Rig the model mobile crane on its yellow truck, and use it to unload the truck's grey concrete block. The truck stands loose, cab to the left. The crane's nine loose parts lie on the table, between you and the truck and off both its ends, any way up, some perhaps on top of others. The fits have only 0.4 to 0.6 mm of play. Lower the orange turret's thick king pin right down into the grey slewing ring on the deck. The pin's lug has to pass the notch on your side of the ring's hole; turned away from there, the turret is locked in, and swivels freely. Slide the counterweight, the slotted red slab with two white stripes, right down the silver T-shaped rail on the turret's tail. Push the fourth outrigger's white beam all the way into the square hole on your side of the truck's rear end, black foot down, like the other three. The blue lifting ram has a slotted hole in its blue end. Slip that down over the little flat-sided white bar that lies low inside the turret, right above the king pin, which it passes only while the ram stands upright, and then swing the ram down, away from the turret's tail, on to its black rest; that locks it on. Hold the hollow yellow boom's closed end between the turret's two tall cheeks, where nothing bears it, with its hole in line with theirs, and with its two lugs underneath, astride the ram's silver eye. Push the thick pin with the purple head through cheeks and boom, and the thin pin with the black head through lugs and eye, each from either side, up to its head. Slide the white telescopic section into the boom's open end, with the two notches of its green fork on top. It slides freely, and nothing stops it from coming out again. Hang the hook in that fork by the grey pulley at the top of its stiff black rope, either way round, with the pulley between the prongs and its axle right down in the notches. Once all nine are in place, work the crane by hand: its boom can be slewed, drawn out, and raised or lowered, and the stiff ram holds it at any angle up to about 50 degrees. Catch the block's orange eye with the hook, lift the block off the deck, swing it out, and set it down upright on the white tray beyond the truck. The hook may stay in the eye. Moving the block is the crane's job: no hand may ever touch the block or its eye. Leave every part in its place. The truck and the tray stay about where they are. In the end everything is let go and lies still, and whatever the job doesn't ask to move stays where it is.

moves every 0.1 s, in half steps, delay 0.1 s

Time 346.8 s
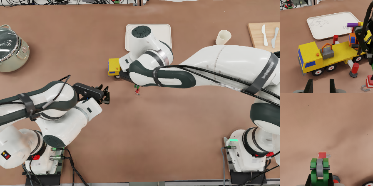C569 R499719345496599487408501540023e591603288 L459699330529558576594498465027e359592239

R508504515
R508504511
R506504510
R506504510
R507504508
R504502505
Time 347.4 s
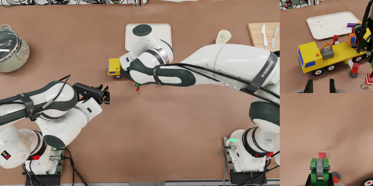C569 R500719347496599487408501540023e591603289 L459699330529558576594498465027e359592239

hold
R500502496
R501502494
R501502494
R501500494
